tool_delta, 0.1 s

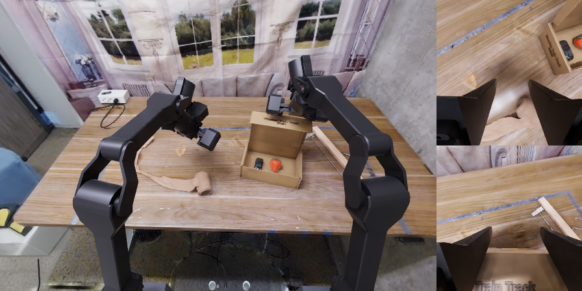R 251 447 575, 17 76 62, 96 0 -27, 69. L -69 502 516, 30 86 40, 81 0 -59, 46. Camera 653, -1 72 69, 100 2 0

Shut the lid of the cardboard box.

R456500475500494500500 L501504501500499501499
